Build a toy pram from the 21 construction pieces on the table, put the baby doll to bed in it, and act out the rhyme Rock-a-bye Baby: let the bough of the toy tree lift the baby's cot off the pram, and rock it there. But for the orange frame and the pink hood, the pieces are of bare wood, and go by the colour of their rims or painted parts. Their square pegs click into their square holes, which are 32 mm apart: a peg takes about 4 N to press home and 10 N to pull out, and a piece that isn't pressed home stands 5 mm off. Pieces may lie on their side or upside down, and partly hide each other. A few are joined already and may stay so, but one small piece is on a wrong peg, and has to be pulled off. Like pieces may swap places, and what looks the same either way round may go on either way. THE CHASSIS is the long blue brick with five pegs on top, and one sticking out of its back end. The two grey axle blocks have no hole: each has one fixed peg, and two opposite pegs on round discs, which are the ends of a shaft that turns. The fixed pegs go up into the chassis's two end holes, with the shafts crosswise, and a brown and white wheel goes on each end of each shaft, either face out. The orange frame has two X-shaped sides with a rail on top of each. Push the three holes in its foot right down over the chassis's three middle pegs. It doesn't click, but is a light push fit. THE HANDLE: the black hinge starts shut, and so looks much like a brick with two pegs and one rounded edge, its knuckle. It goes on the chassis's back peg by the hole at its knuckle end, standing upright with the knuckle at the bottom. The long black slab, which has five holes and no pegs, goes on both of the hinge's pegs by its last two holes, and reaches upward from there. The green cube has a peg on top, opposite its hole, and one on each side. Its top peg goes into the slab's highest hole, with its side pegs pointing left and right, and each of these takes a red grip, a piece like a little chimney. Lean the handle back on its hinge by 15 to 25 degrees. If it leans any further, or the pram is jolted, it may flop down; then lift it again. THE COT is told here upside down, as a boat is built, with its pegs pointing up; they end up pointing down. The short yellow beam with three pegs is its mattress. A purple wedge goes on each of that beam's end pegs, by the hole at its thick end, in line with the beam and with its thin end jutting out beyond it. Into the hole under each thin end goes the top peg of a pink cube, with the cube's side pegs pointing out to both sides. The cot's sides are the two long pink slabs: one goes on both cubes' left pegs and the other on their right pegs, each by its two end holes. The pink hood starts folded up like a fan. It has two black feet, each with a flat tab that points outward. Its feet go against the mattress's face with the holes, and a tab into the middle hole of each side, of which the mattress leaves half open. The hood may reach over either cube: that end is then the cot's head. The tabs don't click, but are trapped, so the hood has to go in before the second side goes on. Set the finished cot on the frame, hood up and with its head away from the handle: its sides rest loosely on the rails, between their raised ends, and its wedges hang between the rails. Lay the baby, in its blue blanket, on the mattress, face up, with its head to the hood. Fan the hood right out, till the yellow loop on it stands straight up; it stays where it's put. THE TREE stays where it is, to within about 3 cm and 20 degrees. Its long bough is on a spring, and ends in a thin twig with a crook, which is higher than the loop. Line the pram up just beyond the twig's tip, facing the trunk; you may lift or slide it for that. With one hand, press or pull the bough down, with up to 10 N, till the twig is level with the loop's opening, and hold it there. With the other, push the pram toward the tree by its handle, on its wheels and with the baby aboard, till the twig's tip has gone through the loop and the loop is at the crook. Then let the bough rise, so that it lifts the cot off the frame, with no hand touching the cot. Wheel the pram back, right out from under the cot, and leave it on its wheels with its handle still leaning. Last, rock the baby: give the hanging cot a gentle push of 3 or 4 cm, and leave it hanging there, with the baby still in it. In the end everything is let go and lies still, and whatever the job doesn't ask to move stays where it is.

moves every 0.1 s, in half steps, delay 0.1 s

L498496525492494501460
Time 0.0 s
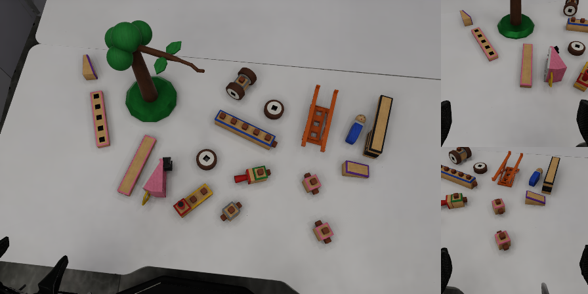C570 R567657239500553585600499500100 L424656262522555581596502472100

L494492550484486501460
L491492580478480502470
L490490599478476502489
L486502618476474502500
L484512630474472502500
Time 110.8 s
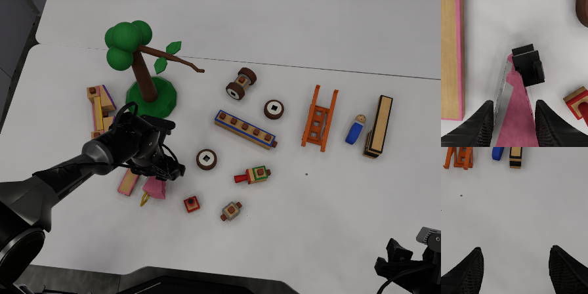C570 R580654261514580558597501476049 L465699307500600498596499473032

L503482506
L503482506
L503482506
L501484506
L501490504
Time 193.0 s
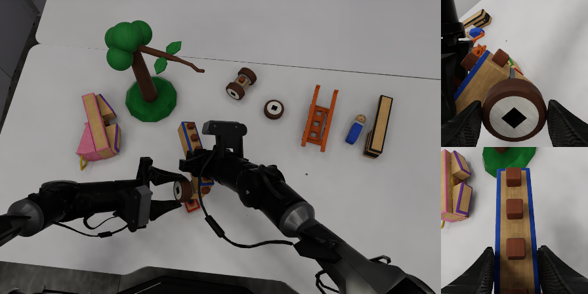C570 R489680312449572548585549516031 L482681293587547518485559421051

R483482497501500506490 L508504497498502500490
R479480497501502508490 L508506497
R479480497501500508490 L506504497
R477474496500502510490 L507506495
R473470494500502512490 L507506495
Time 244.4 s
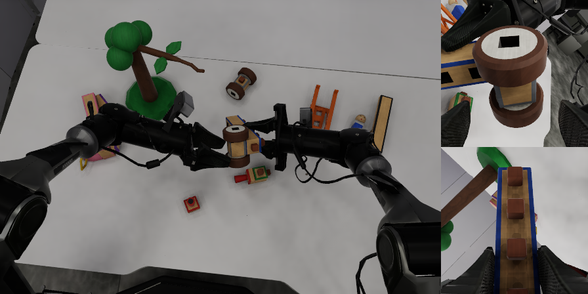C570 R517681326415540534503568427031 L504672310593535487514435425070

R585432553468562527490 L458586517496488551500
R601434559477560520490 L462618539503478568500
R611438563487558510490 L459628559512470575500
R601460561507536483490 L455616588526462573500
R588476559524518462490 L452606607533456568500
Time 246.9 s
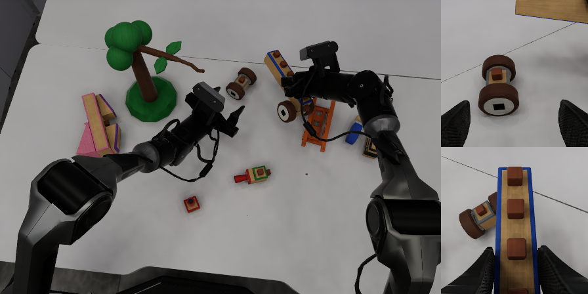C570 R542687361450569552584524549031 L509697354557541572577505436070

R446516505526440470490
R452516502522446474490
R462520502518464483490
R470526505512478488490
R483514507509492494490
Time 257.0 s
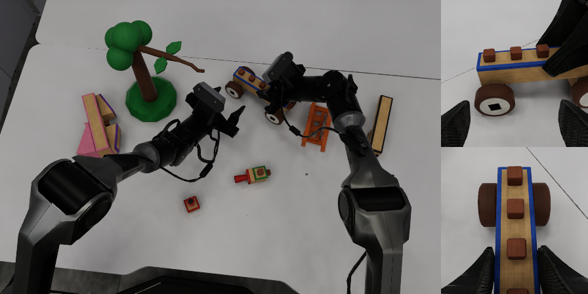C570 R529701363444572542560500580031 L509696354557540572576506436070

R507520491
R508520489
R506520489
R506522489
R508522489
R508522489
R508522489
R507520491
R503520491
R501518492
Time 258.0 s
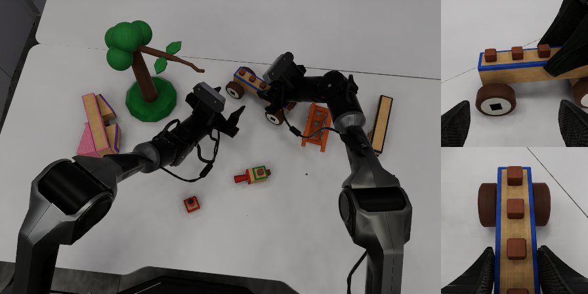C570 R530701363444572542560500580031 L509696354557540571576506436070

R501518492
R501516492
R501516492
R499516492
R499514492
R499488492 L487490484
R501464492 L475480468
R502432475496508501490 L460452450
R506402465497518505490 L454422442505500495500
R508374438499530508490 L444398430507500493500
R511348429508540509490 L437390421509500492500
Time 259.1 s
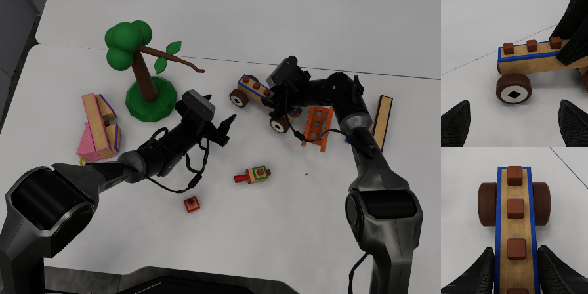C570 R532699354446577535562507578031 L502691345557542571576505436070

R520340420516546510490 L423396413507498495500
R527342415522550509490 L413404411507498495500
R533370406522552509490 L399418411502494498500
R538394397521552507490 L387432417498490500500
R540424394521552507490 L371452429491482506500
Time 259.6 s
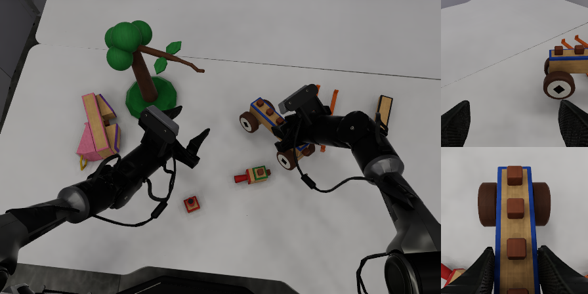C570 R536684327455579542579512561031 L486671327557538573577506437070

R544444394521552507490 L361468441483476509500
R549468401521556505490 L351480453476468512500
R554486406520558501490 L344486462470462513500
R564506421524562496490 L343488458463458512500
R572520432525564492490 L346490450459456513500
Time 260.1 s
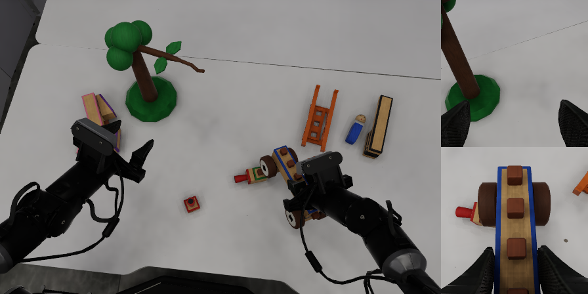C570 R544687296471581552593512533031 L457662317540550577587505452070

R577520451528560487490 L358486436459456511500
R579512465530558485490 L365478430461456508500
R566496495530544485490 L386476423464460506500
R553488514531532489490 L404478420468464503500
R536490525526522496490 L429480420472468500500
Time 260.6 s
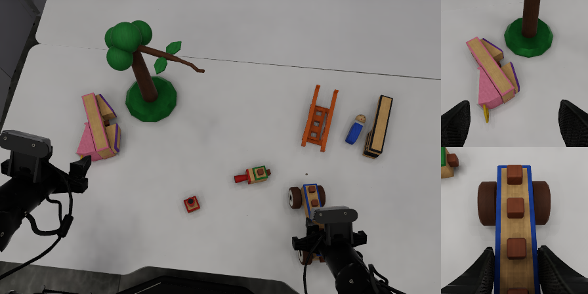C570 R555699279496580560600502505031 L429659304513571569597503478070

R521494531520516501490 L441482424475472498500
R513490530516512501490 L452484431479474497500
R512488524514510502490 L459484436482478499500
R511486518510508500490 L479488457489486498500
R511486517510508500490 L490492477495492497500
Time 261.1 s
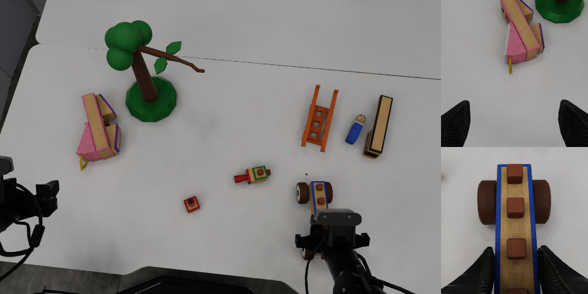C570 R558701281500576565600500500031 L418657290502581558600502494070

R511486517508508501490 L497492492499494496500
R509484517508508501490 L499494496
R508486515508506501490 L502492498
R506486513508506501490 L502494498
R504486514508504501490 L500494500
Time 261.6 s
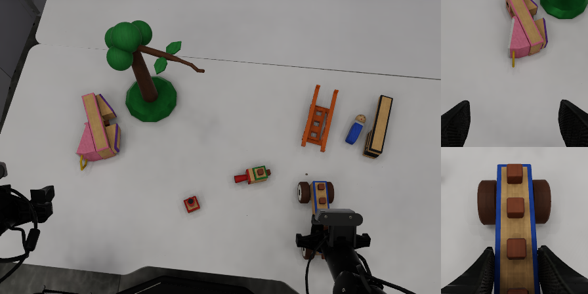C570 R559701281501575566600500498031 L417656288501582557600501497070

R502486512506502501490 L502496500
R500488512506502501490
R498488512
R498488511
R498490511
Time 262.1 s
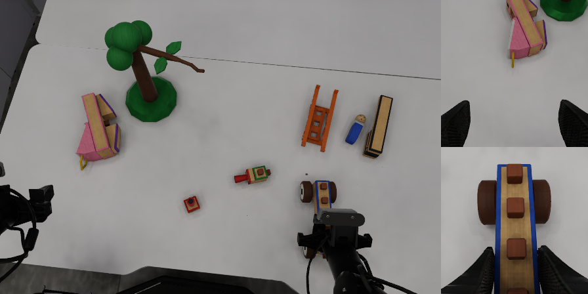C570 R560701281502575566600500496031 L417655288501582558600500498070

R495490509
R495492507
R497494507
R499496504
R498496502
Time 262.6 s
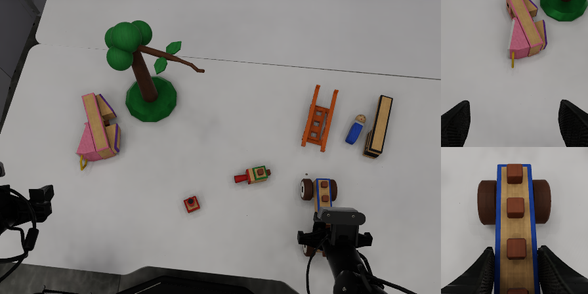C570 R559700282503574567600500496031 L417655288501582558600500498070

hold
hold
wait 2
R498504502498498498490
R499506506496498499490
R499508504
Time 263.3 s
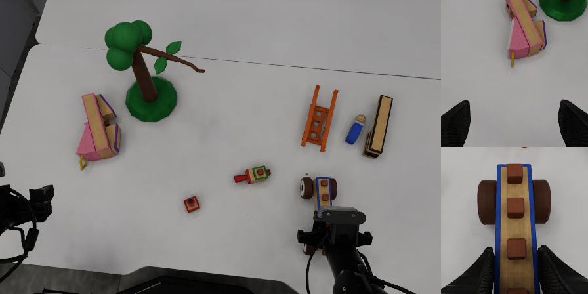C570 R559699283502573568600501496031 L417655288501582558600500498070

R498514500
R499518494494498499490
R501518494
R501516496
R503516495
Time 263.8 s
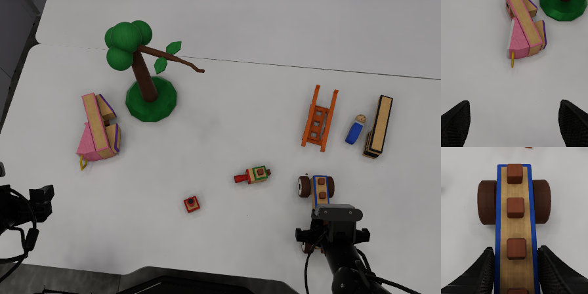C570 R558700284501574567600500498031 L417655288501582558600500498070

R505516495
R505516495
R507514495
R507512493
R507512491
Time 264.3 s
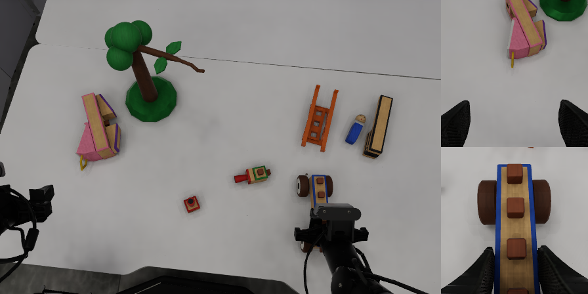C570 R558701285501574568600500498031 L417655288501582558600500498070

R507512491
R507512491
R507512491
R500500500500500500490
hold
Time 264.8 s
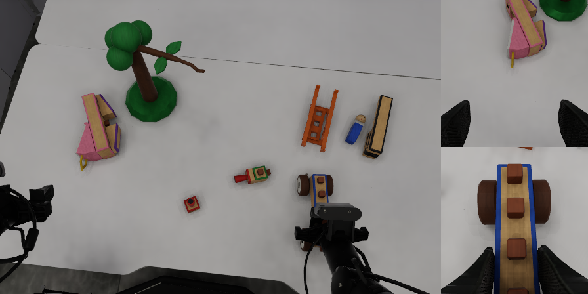C570 R558701285501573568600501497031 L417655288501582558600500498070

hold
hold
R500502498500500500519
R500502498500500500519
R500500498500500500513
hold
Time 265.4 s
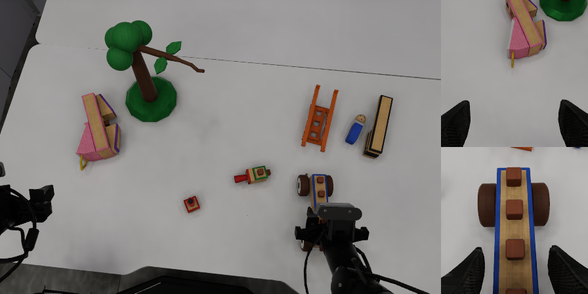C570 R558700285501573569600501497048 L417655288501582558600500498070

hold
hold
hold
R499488492 L496512525503504508486
R497474484 L492522550506508515486
R497466478 L496538578510514523492
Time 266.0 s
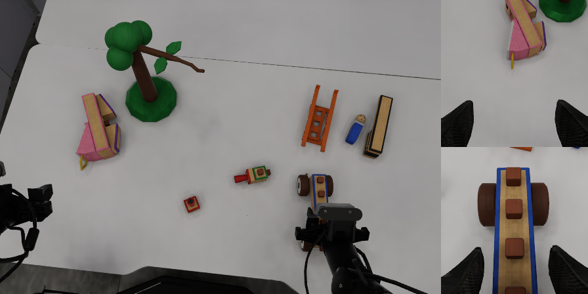C570 R559699285502572569600500497049 L417655289501581559600501497061

R496466476 L500554589510518527500
R494466477 L523568596514528526500
R494468477 L540574599516538526500
R484462503499496506500 L573584588516550522500
R474458530504496510500 L595588576515558518500
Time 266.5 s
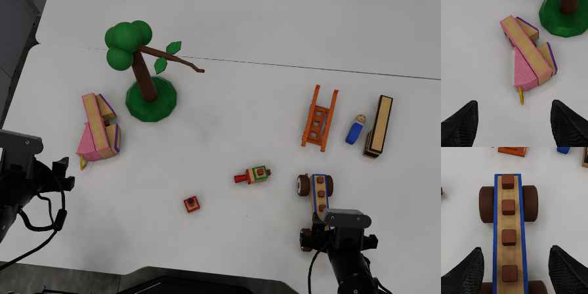C570 R559693280503573569600500496049 L421665307498575566596519481057

R460446581509492517506 L615592546512564510500
R454438617512492522506 L627594524509566503500
R460444640508492523500 L633592493503566495500
R469452647503492522500 L633590471499566492500
R493466647499494518500 L627588445492564489500
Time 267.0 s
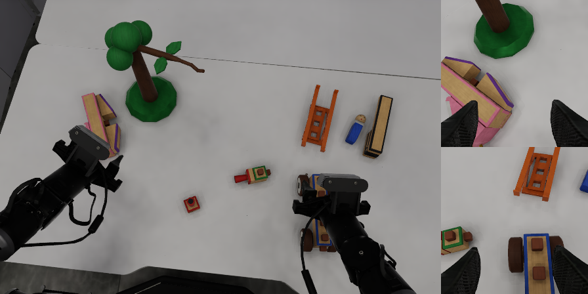C570 R553683299493569572599511499054 L444683315524571566579525444057

R505476635498492514500 L622584428488564486500
R512486597493496509500 L582558442490542489500
R535498592486500504500 L572552432486540486500
R558510598482506503500 L572552420483540484500
R593522601479510497500 L574556403479542483500
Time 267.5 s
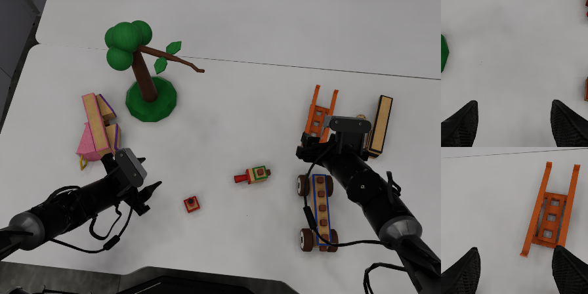C570 R556680324486570570598519500054 L464695305551571550556517419057

R610530594479514495500 L569552398477542485500
R625534575476520492500 L552548423480530487500
R633538562476522488500 L542546445484520490500
R637536545478526487500 L523534464489512496500
R639534534479528485500 L509520478496506499500
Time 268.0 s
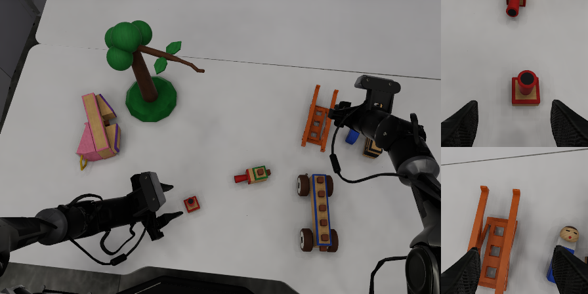C570 R579688341497581559598514486054 L477704292566570528537502407057

R627528522484526486500 L500512486
R616524514486526486500 L498510488
R589524510490520489500 L498512488
R565528512493514493500 L496512486
R536518508495508497500 L496510488
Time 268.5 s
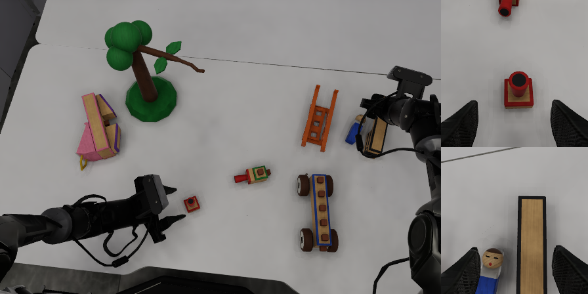C570 R602696346514586549595503469054 L478705290567569527536502407057

R517504505 L499504494
R509494503 L500502498
R507488505
R507488503
R507490503
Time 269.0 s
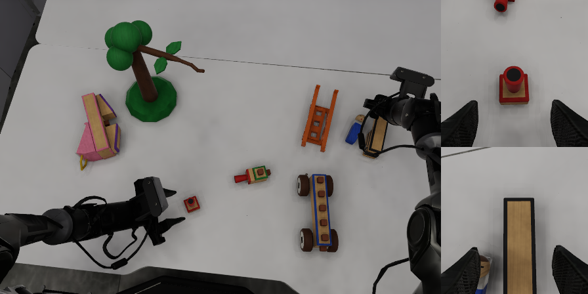C570 R604698346515587547595501467054 L477706289567570526536501407057

R504492501
R504494501
R502496500
hold
hold
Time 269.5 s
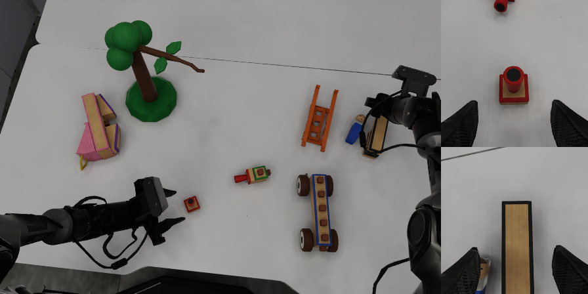C570 R605698346516587547594501467054 L477706289567570526536501407057

hold
R503508504 L504506501
R504516510502502502500 L511514502
R506522511 L513516504
R506526513 L515514506
R505528515 L520516511
R505528517 L522516513
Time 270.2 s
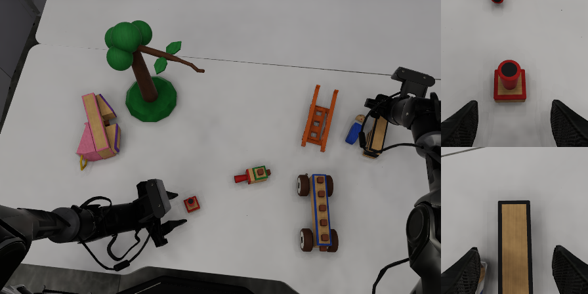C570 R606701347516587546594501466054 L478709289566571525536500407057

R503526518 L523514515
R502518514 L516506514
R502514512 L516504514
R502512512 L516504514
R502514514 L518506513
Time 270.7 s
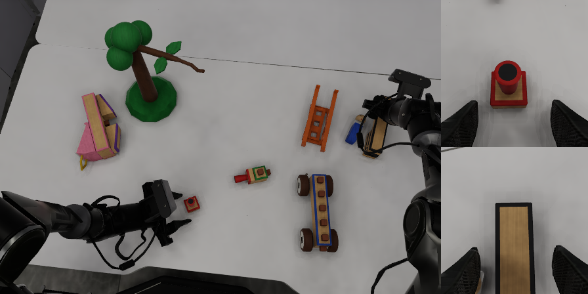C570 R607705349516587546594501466054 L480713289566571525536500407057

R502514512 L516504512
R502514510 L514502512
R500512510 L514502512
R500508510 L514500510
R500506510 L512496510
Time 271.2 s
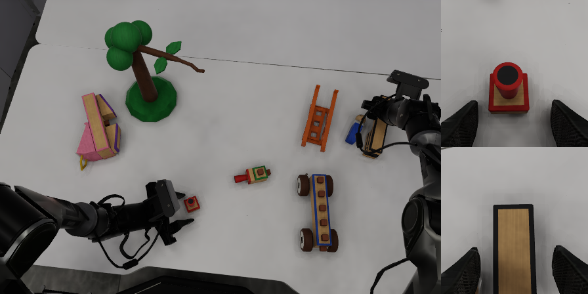C570 R607707349516587546594501466054 L482715290566571525536500407057

R499502508 L509494509
R499502508 L509492509
R499502506 L509494509
R499502506 L509494509
R499502504 L507494507
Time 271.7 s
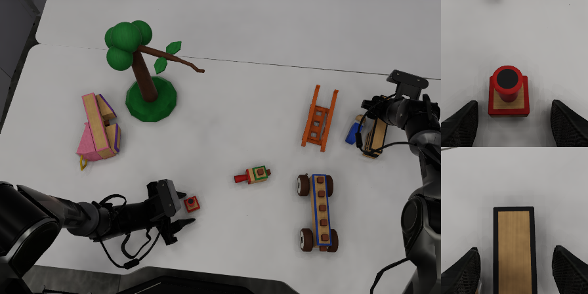C570 R607708350516587547594501466054 L483715290566571526536500407057

L503496506
hold
hold
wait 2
R496502501 L500500500496500503500
R492504501498498502500 L500502500495502505500
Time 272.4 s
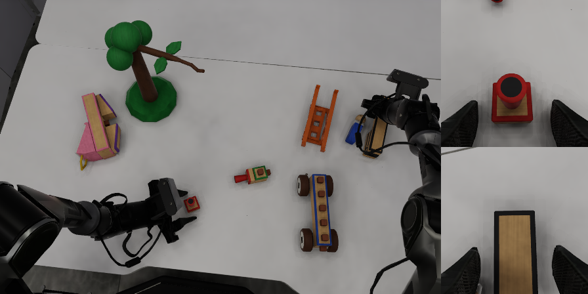C570 R607708351516586548594502466054 L483715291566570526536501407057

R492504501 L498504500495500505500
R494502501
R496498501500498500465 L498500500498500502463
R498496500500498498465 L498498500498500500463
R498496500500498498478 L498498500498500500477
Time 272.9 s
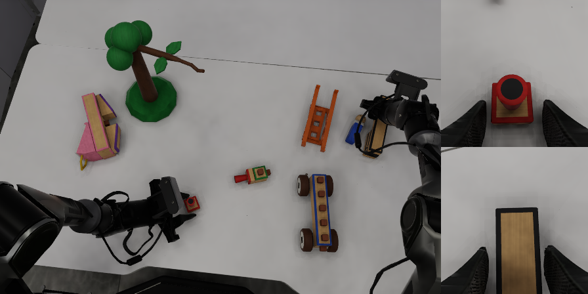C570 R607709351515587548594503465036 L484715291565572524535499406037

R498496500500498498489 L498498500500500500490
R498496500500498500489 L498498500500500500490
R498496500500498500489 L498498500500500500490
hold
hold
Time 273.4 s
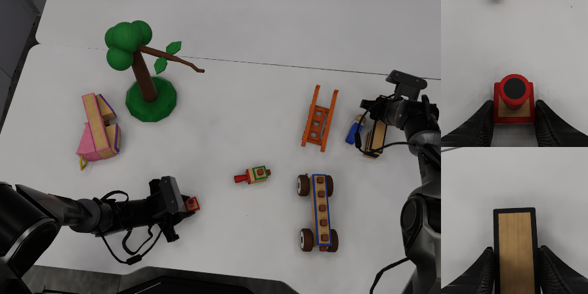C570 R607709351515587548594503466031 L483715291565572524535499406031

R500490500 L500492500
R500484500 L500486500
R500470500 L500474500
R500456502 L500466500
R501446504 L500462500
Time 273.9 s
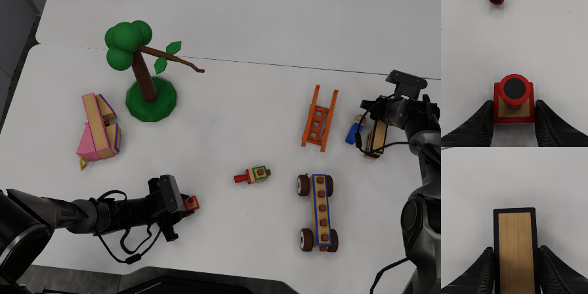C570 R606708350514587547594502467031 L483712291565572524535499406031

R501444504 L500460500
R499460504 L500472500
R498476502 L500486500
R500486502
R500490502
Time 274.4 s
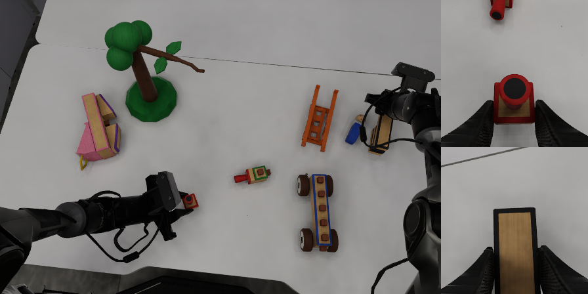C570 R607701350515587547594502467031 L483706291565572523535499406031

R500490502
R501490504
R501490504
R500492502
R500494502
